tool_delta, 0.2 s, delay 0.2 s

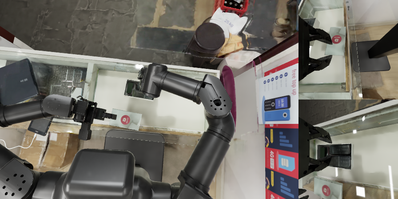R -38 957 236, -23 97 3, -16 0 -99, 51. L -204 947 48, 31 95 -6, -93 31 18, 44. Camera 1006, 1 99 15, 100 -1 0

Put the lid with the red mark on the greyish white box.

R499508485500501505496 L500499498500500500499
